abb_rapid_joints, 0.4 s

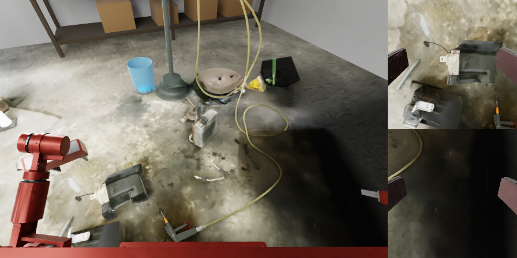R joints 94 -43 -65 -60 61 62 -40, 425 -736 376, 56 -3 -83, -5 -100 1, 94. L joints -104 -93 96 -109 17 101 -30, 519 486 447, 38 22 -90, 50 -86 0, 94. Torso joints 309. Base. Camera 109 -1 1084, 69 0 -73, 0 -100 0
T_ROB_R: MoveAbsJ [93.8,-42.5,-65.1,-60.4,60.7,61.8,-40.4], vmax, fine, tool0;
T_ROB_R: g_MoveTo 94.0;
T_ROB_L: MoveAbsJ [-103.5,-93.3,95.8,-109.5,17.3,101.3,-29.7], vmax, fine, tool0;
T_ROB_L: g_MoveTo 93.9;
Set_torso [309.2];
Set_base [0.0,0.0,0.0];

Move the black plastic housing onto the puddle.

T_ROB_R: MoveAbsJ [93.8,-42.5,-65.1,-60.2,60.7,61.9,-40.4], vmax, fine, tool0;
Set_torso [281.8];
